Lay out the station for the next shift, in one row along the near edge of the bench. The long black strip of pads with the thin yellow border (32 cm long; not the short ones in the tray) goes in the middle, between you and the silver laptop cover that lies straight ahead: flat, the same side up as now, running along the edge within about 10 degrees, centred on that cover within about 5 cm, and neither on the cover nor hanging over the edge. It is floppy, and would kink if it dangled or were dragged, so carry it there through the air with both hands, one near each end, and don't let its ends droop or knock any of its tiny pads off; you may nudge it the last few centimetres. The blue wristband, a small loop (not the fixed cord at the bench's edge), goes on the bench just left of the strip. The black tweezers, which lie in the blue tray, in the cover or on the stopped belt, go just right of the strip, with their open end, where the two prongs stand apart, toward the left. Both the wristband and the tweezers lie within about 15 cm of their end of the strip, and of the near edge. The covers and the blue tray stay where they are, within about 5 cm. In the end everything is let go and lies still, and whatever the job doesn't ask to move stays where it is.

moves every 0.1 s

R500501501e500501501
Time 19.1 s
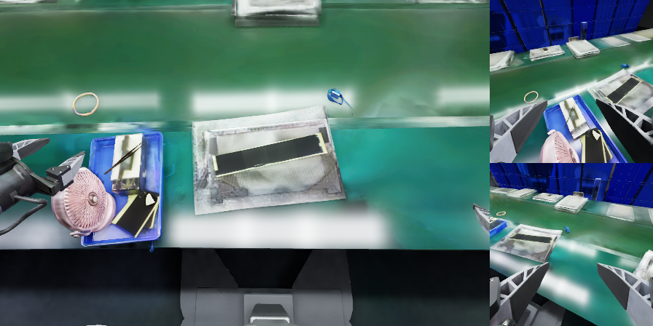C569 R601644280472561574593499536080e589631166 L399639311531557576592502461080e394632191

R499502503501500501500e500503502
R497504506501499503500e500507505
R495507509502498505500e500511508
R493509513503497506500e500515511
R491510516504497507500e500517514
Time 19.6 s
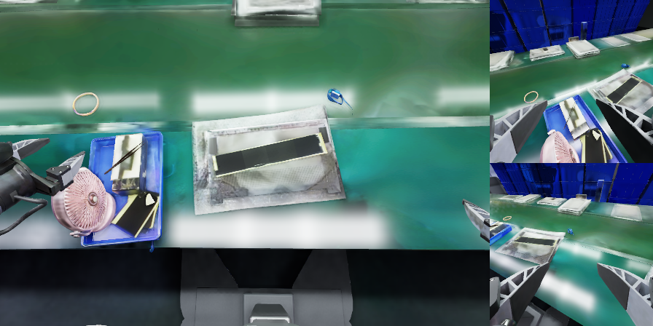C569 R599648284465557575592505539080e589636170 L399639311531557576592502461080e394632191

R487511520504496508500e500520517
R483513523504495508500e500522521
R479514527505493509500e500523525
R474514530505492509500e501523528
R470514532505491509500e500523531
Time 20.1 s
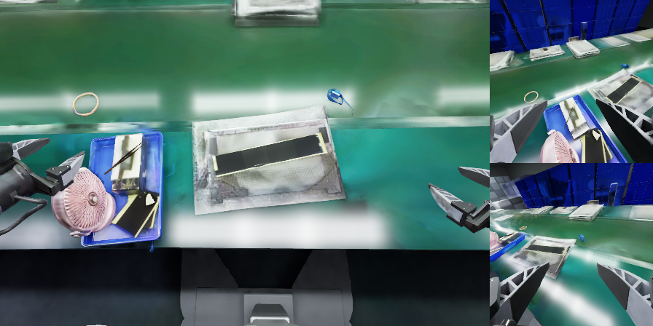C569 R588657296449546572585517550080e589646181 L399639311531557576592502461080e394632191

R464513534505489509500e500523535
R459513536504488508500e500521539
R453510537504487506500e500519542
R448508536504485505500e500517544
R444507534504484504500e499514546
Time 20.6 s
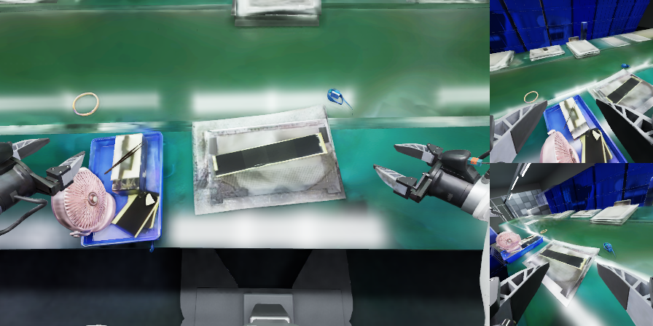C569 R563666312428536559568524569080e588656200 L399639311531557576592502461080e394632191

R442506533505483502500e499511548
R440505529505482500500e499507550
R440505526504481498500e499503551
R441506522504481496500e499499551
R446506518504481493500e499495550
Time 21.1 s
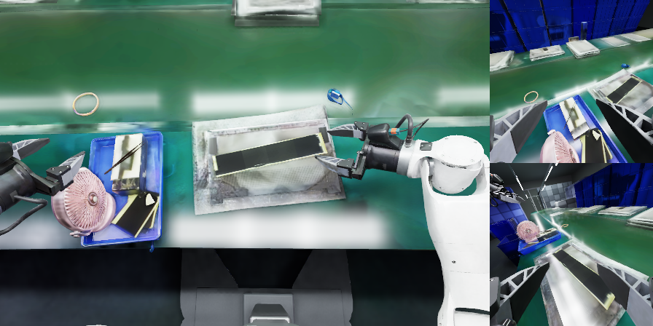C569 R531673323413536533542519589080e587658224 L399639311531557576592502461080e394632191

R451508514504481491500e499491549
R457510512504481489500e499487548
R465513510504482487500e499484546
R474513509505483486500e500481543
R483515509505484485500e500479540
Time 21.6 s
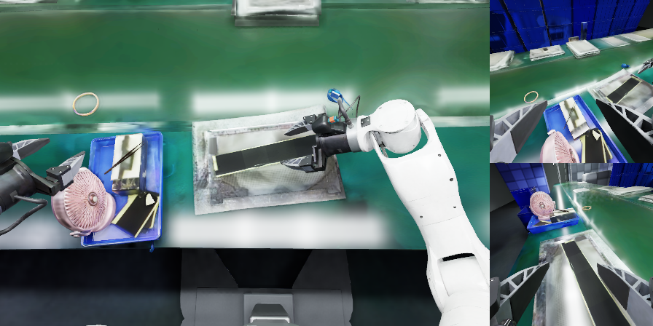C569 R512683325416554506513509599080e587651246 L399639311531557576592502461080e394632191

R492516510505486483500e500477537
R501516511505487483500e500476533
R509515512505488483500e500475530
R517514515505490482500e500475527
R522511516505491482500e500475524
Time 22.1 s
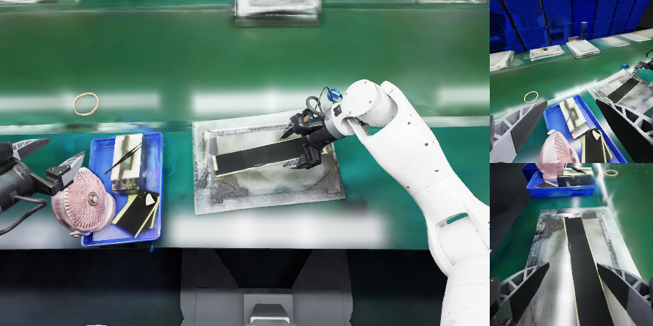C569 R514694328437577493492502600080e586640261 L399639311531557576592502461080e394632191

R525508516505493484500e501475521
R527506517504494485500e501477518
R529504517504495486500e500479515
R527500516504496487500e500481513
R524499513503497489500e501483510
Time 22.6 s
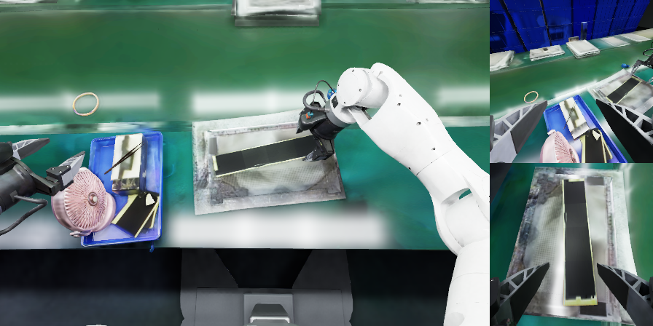C569 R527698334459591492482500598080e586631268 L399639311531557576592502461080e394632191

R521498511502498492500e501486508
R517498509502499494500e500490505
R511498506501499496500e500494503
R505498503e500497502
R501499502
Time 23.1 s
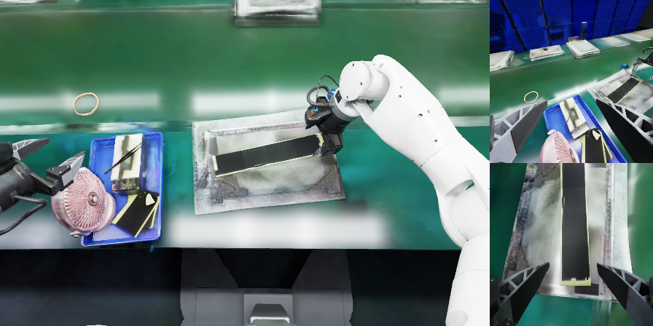C569 R533698337466594493480500598080e586627270 L399639311531557576592502461080e394632191

hold
hold
hold
L501501501e500500501
L503503502500501499500e500502502
L508506504500502498500e500504505
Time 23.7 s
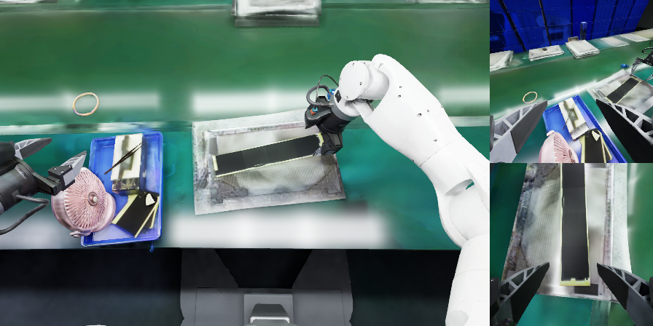C569 R533698337466594493480500598080e586627271 L401640311532557576592501460080e394633192

L511509507499502497500e501506508
L514512509499503496500e501508510
L518514511499504495500e501509513
L524515513499505495500e501511515
L528516514498506495500e502512518
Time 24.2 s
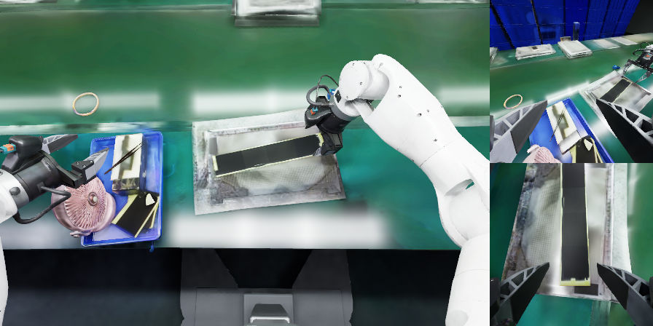C569 R533698337466594493480500598080e586627271 L410646316541556572589494454080e395637198

L532517516498507495500e502512521
L537518516498509494500e502512522
L541518516498510495500e503511524
L545518516498510495500e503510526
L549517515498511496500e503509528
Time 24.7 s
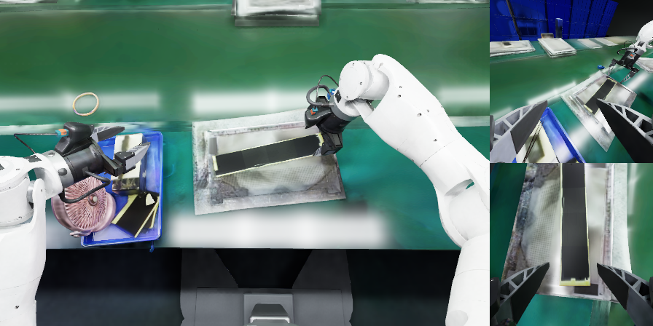C569 R533698337466594493480500598080e586627271 L430656324557555561579485441080e396642209

L551518514497512497500e503508530
L553517512497513499500e504506533
L554516510498514500500e504504533
L554515507498514501500e504502533
L552517504497514503500e504499534
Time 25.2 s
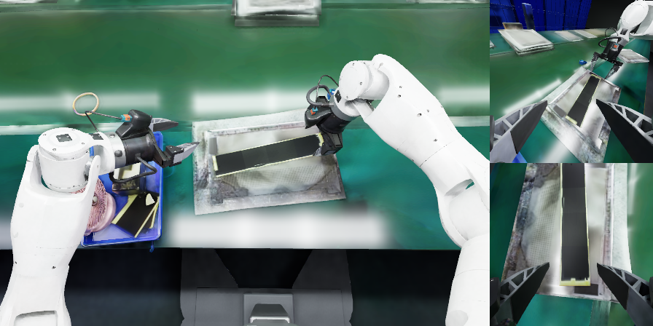C569 R533698337467594493480500598080e586627271 L457665329569558544563481425080e398644225

L549517502498514504500e504497534
L546518500498514506500e504494534
L541519498498514507500e504492533
L536520496498514508500e504490532
L530521495499513510500e503488530
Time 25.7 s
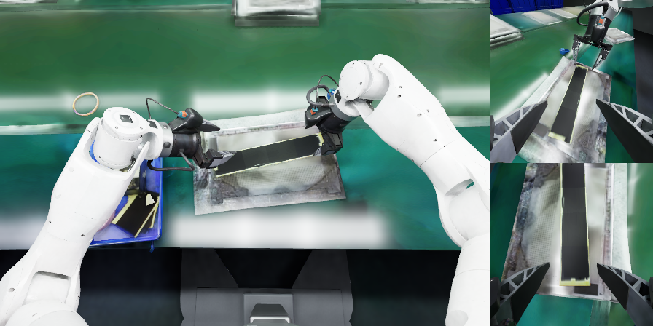C569 R533698337467594493480500598080e586627271 L477675327570567524545484412080e399641241

L523522495499512511500e503486528
L516522495500511512500e503485527
L510522496500511512500e503484525
L504522497500510512500e503483523
L498522498500508512500e502483521
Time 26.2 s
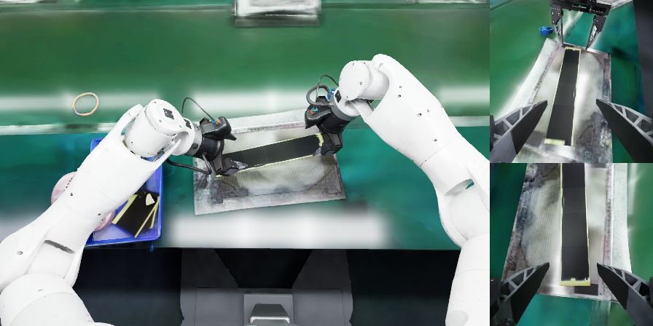C569 R533698337467594493480500598080e586627271 L483687325558581511530491405080e400633254

L494520498500507513500e502483518
L490518500500506512500e502483516
L488516501500505511500e502484514
L486514502501505511500e501486512
L486511502501504510500e501487510
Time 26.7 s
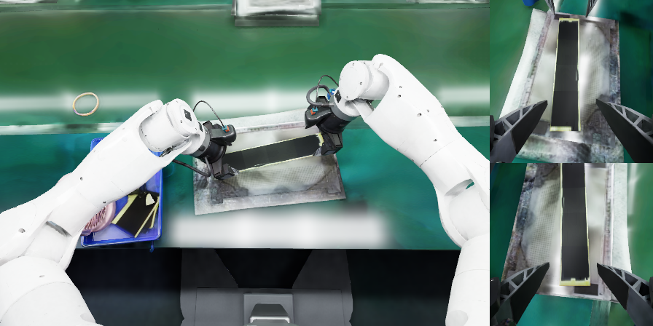C569 R533698337467594493480500598080e586627271 L478695325541591507522497403080e401626261

L487509502500503507500e501489508
L488507502500502506500e500491506
L491505502501501505500e500493504
L495503501501501503500e500496503
L498501500e500498501
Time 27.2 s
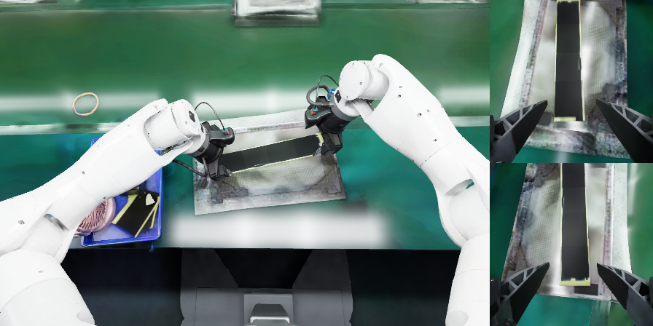C569 R533698337467594493480500598080e586627271 L474698325534594506520500402080e401622263

hold
hold
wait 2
R500504501 L499505501
R501508501 L500509502
R501511501 L500512502
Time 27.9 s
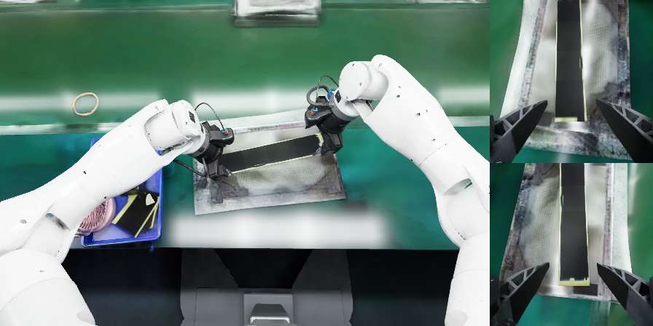C569 R533700338467594493480500598080e585627271 L473700326534594507519500402080e402622263

R500509500500499500500 L501508501
R500508500e499495503 L500507501
R500508501e499494504 L500508502
R503505504 L500509501
R501504504501499500500 L500508501
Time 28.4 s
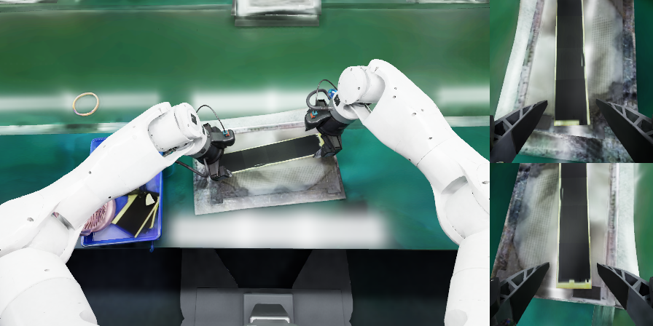C569 R533704338467594493479500598080e584626272 L473703327534594507519500402080e403624264

R499505502 L501507501
R500505501 L501507501
R500505500 L500507500
R500506499 L500506500
R500506499 L500506500
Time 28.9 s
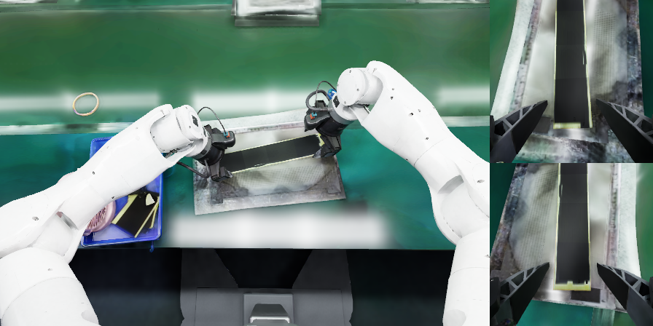C569 R533705339467594493478499597080e583626272 L473706327534594507519500402080e404625264

R500505499e500495503 L501505500
R499505499e500494503 L500505499e501497503
R502501502 L500504500e501496503
R502501503 L499503501
R501503501 L499503501
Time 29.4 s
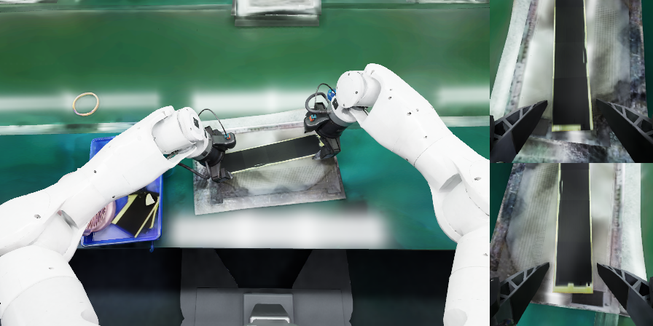C569 R534707339467594493478500597080e583625273 L473707327533594507519500402080e404624264

R500503500 L500503500
R499503500 L500504500
R500504499 L501504500
R499504499 L501504500
R500505499 L501504499
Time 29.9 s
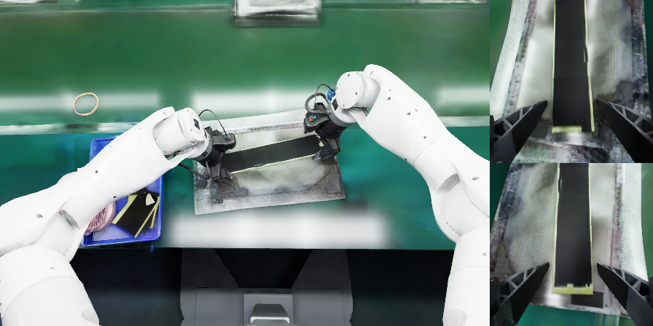C569 R533708339467594493478499597080e583626273 L473709327534594507519500402080e404625265

R500505499 L500505499
R500504499 L500504500
R499503499 L500503500
R499502499
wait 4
R500502499499500500494 L501501500500500500494
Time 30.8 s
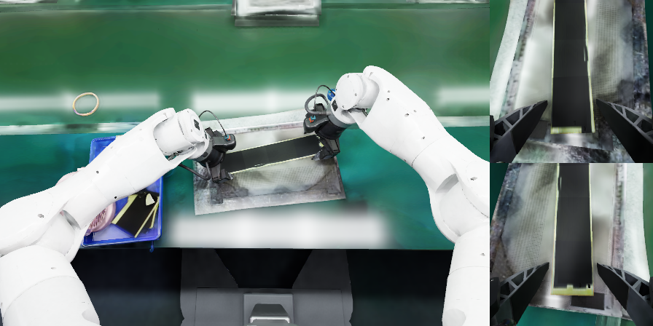C569 R533709339467594493478499598079e583626273 L473710327534594506519500402079e404625265

R499502499499500500494 L501502500500500500494
R499501500500500500489 L500502500500500500489
R500501499500500500489 L500501500500500500489
R500501499500500500489 L499501501500500500489
R501501500500500500489 L498501501500500501489
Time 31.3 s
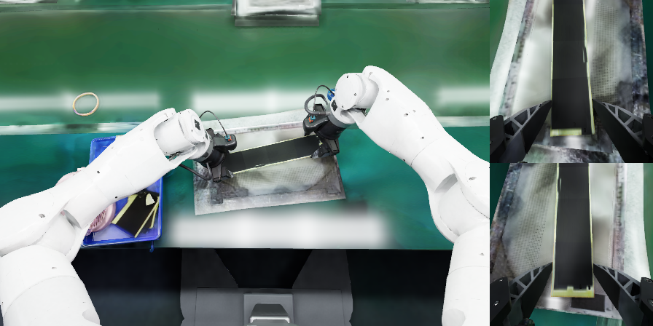C569 R533709339466594493478500597064e582626273 L474710326534594506519499402064e405625265

R501501500500500500489 L498501502500499501489
R501501500500500500492 L498501502500499501492
R501501500500500500494 L498501502500500501493
R501501500500500500494 L498501502501500500494
R501501500500500500504 L498501502501500500504
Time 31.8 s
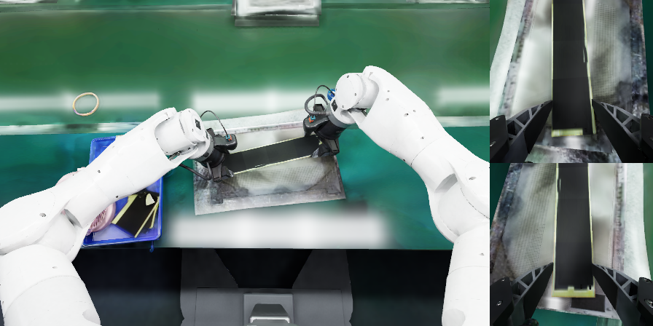C569 R533709339466594493478500597062e582626273 L474710326534594505519499402062e405625265

L498501502
L498501502
L498501502
L498501502
R500495500500500499490 L499495502501499501490
R499490500 L500490502
R499485500 L500485502
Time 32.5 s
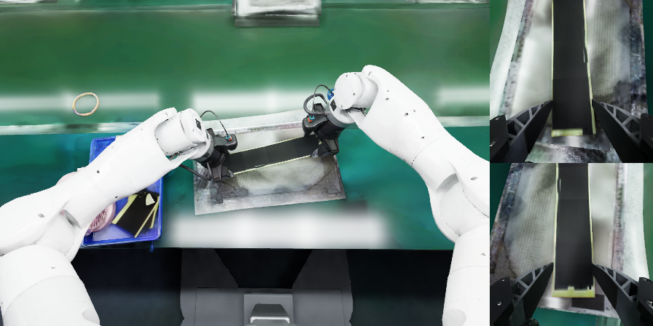C569 R533708338467594493477500597062e583626273 L474708326533594505519499402062e404625265

R500483501 L501482504
R501482501 L501481504
R501482501 L501482504
R501482501 L500482503
R500482501 L500482503
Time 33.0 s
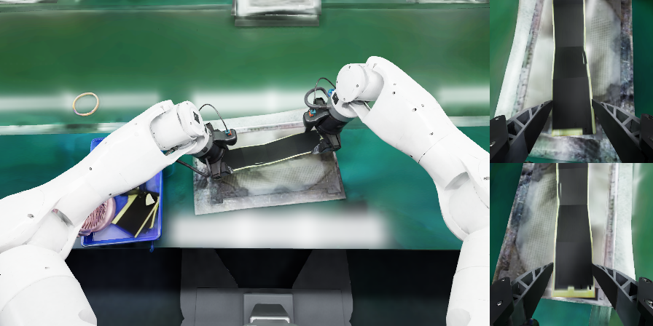C569 R532701338467594492477500597062e585623273 L474701326533594505519499402062e403622265

R501488501e505490501 L500487503
R501494501e503492501 L500493503
R503496501 L500496503
R501496501 L500496503
R501497501 L500496503
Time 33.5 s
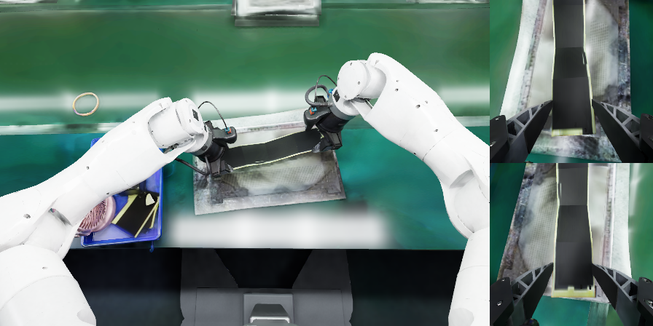C569 R533699338467594493478500597062e586621273 L475699326533594506519499402062e403621265

R500497501 L499497502
R500498500 L499498502
hold
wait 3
R501500493500501500490 L499500496
R501500487 L499500491500501500490
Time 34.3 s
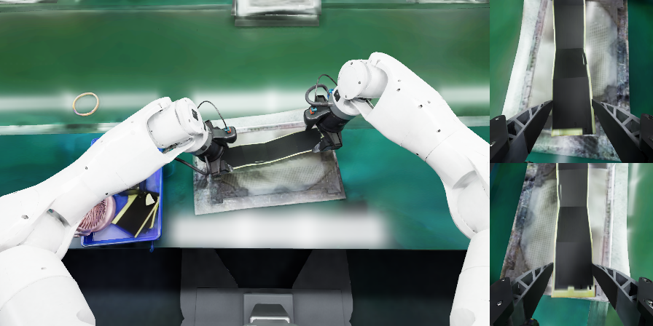C569 R532698337467594493478500598062e587621272 L475699326534594506519500402062e402621265

R502502485500502500490 L499501488
R501503485 L499502488500502500490
R501502484500502501490 L500501488
R501502484 L500501488500502500490
R502502484 L499502487
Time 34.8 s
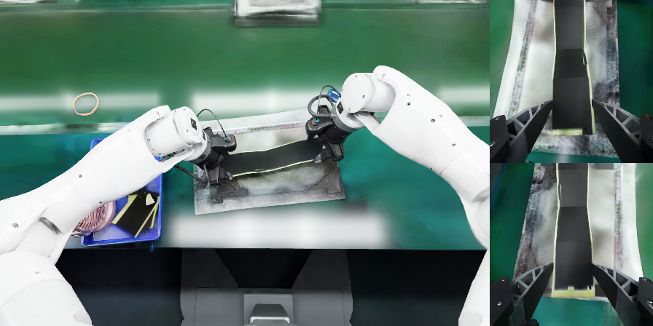C569 R533698330466594494481499598062e594621268 L475698320534594505516500401062e399621262

R501502484500501500490 L499502487499502500490
R500502483 L500502487
R500502483500501500490e510496492 L499502486
R500502484e510496492 L499502486500501500490e494494496
R502501485500501500490 L499502487500502501490e495493497
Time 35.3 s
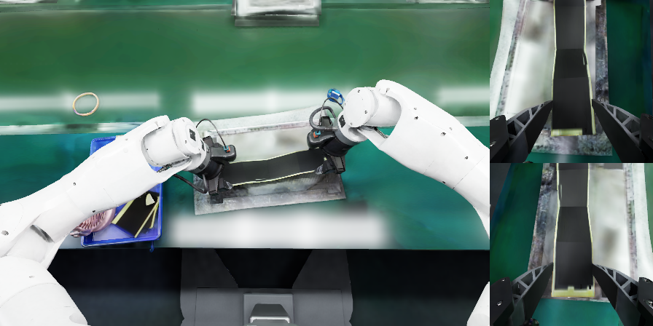C569 R533698322466594495484499599062e599620263 L475699314534594504514499401062e397620259

R501500486 L499501488
R501502484499502500490 L500501487
R500502483 L500501487500502500490
R500502483 L500502487
R501502484500502500490 L500502487500502500490
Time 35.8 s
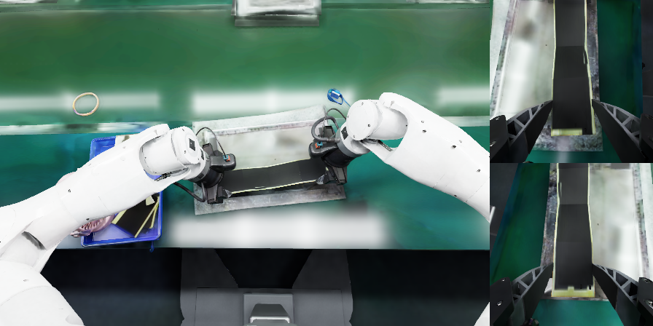C569 R533698315466594496486500599062e603620259 L474698309534594503512499401061e395618257

R500502483 L501502486
R501502483 L500502486500502500490
R501501484500501500490 L500502487
R500501484500502500490 L500502487500502500490
R499502483 L500502486e496493497
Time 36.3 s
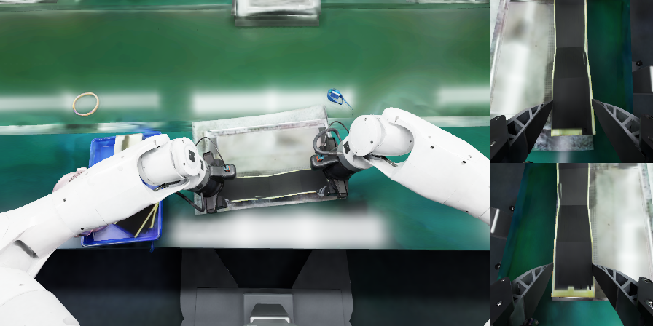C569 R534698308466594497489499599062e607619254 L475699303534594503509500400061e393618255

R500502483 L500502486500502500490e496493497
R501502484500502500490 L499500488
R500501484 L500500487500502500490
R500501483499501500490 L500502486499502500490
R500501483499501500490 L500502486499502500490
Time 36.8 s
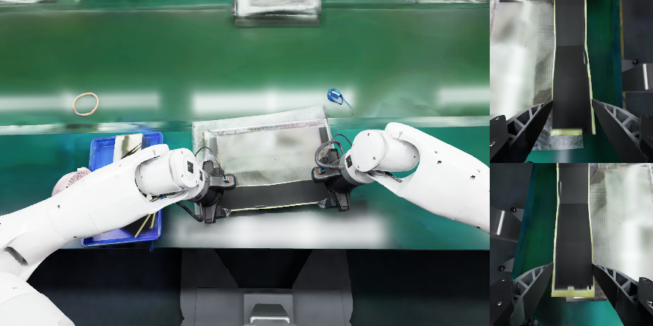C569 R534698301466594498492500600062e610618249 L475698297534594502506499400061e391616253

R500501484500501501490 L501502487
R499501484500501501490 L501502487500502500490
R500502483500501500490 L500502486
R499501483500501500490 L500501485500502500490
R499501483499501500490 L500501486
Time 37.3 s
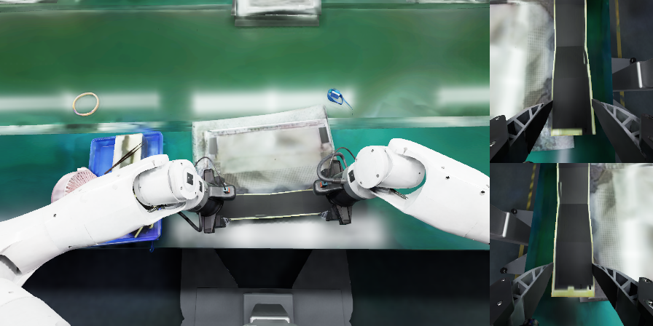C569 R534698294466594499494499600062e613617244 L475698292534594501504500400061e389615250

R499501483499501500490 L500502486499502500490
R500501483500502501490 L501502486e498494498
R500502482 L501501486500502500490e497494498
R501502484500501500490 L499500487
R500503485499501500490 L500502487500502500490
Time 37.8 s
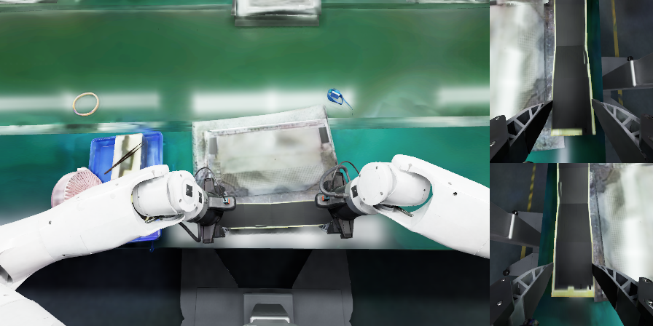C569 R534698286466594500497499600062e615616240 L475699286534594500501500400061e388614248

R499504484499501500490 L500505487
R500505483499502500490 L501505486499503500490
R500504487 L501503490
R500507490 L502506491
R499509491 L502508491
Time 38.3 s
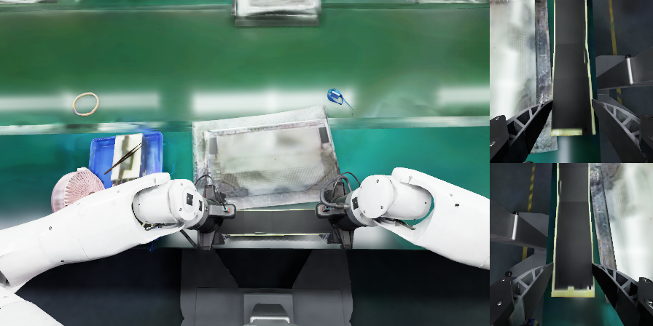C569 R534700281466594500499499600062e616615237 L475701282534594499499500400061e388614247

R499509491 L501510490
R499508492 L501509492
R499509494 L501508494
R499509496 L501508495
R499508497 L501509496
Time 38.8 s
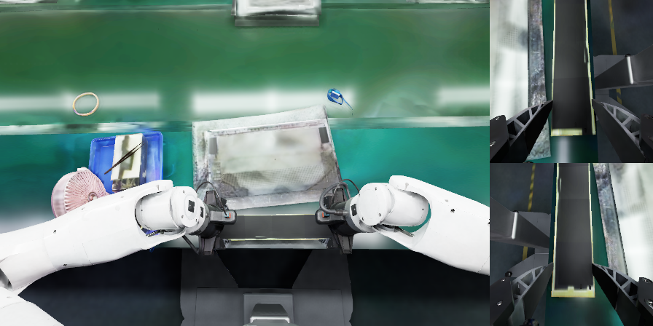C569 R535704279466594500499500600062e616616236 L475704280534594499499499400061e388615247

R498507498 L501508497
R498507498 L501507497
R498507498 L501507497e501498504
R498505498 L501506497e501497504
R499505498 L500504498
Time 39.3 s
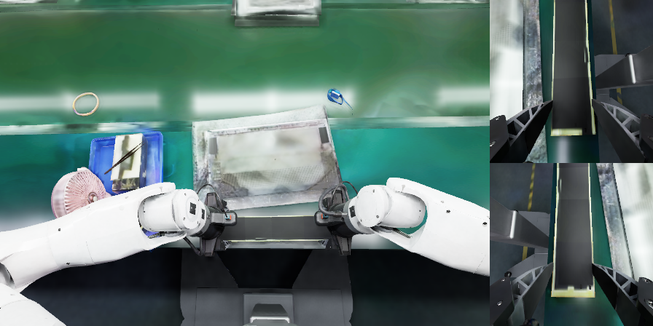C569 R535707279466594500499500600062e615617237 L474707280534594499499499400061e388615248

R499505499 L501504498
R499505499 L501505498
R499504498 L501505498
R499504498 L500505498
R498504499 L500504498
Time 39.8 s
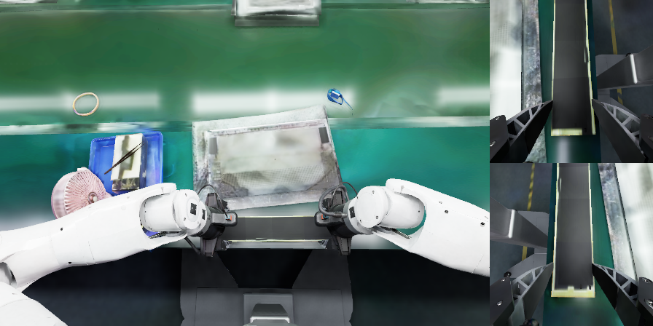C569 R535708279466594500499500600062e615618237 L475709280534594499499499400061e389616248

R498504499 L500505498
R499504498 L500505498
R499504498 L500505497
R499504498 L500504497
R499504499 L500504498
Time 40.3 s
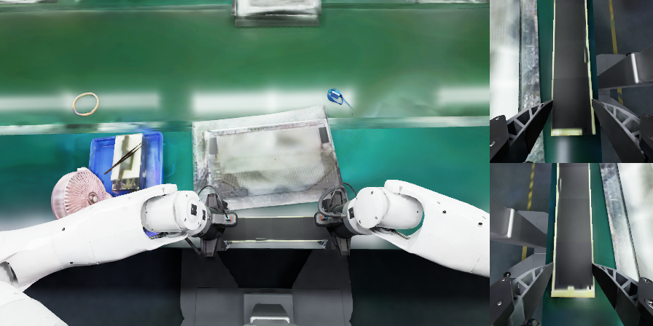C569 R535710279466594500499500600062e615618237 L475710280534594499499499400061e389616249

R499505499 L500505498
R499505499 L499505498
R499504498 L499504497
R499502499 L500503498
R499501499 L500503498
R499501499 L500502498
R499501499 L500502498
L500501498
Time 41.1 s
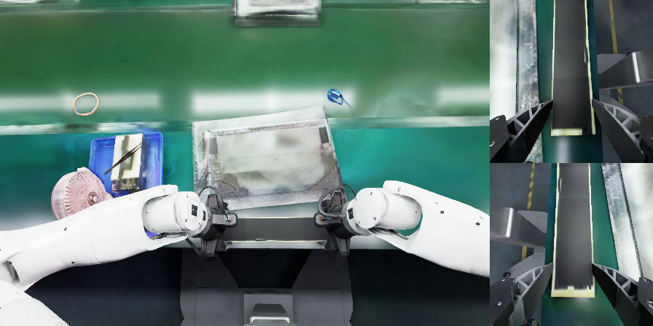C569 R535711279466594500499500600062e615619237 L475711280534594499499499400061e389616249

hold
hold
R499500500500500500519 L500500499500500500519
R499500500500500500519 L501500499500500500519
R500500501501500500513 L501500498500500500513
L501500498
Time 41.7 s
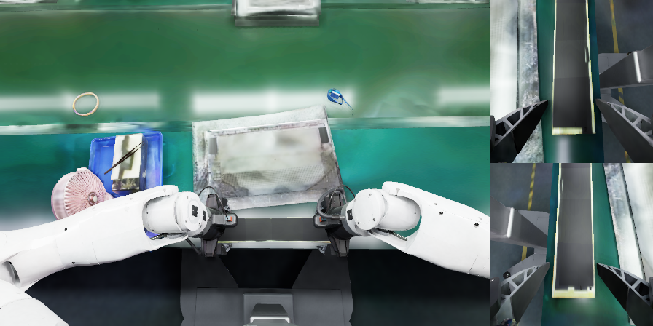C569 R534711278466594499498500600079e615619237 L474711280534594500499500400079e389616249

R501493501 L501494498
R501487501 L500488498
R501484503 L500484500
R502486503 L501485502
R501486503 L501485502
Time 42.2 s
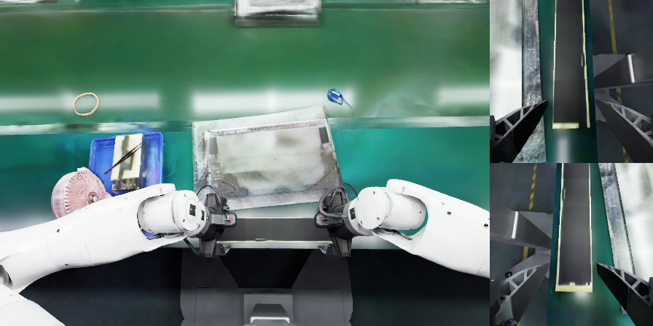C569 R534706278465594499498500600079e616617236 L474706279534594499499499400079e388614248

R501485503 L500484502
R501483503 L500483502
R502485503 L501485501
R502485503 L501485501
R501485503 L501484501
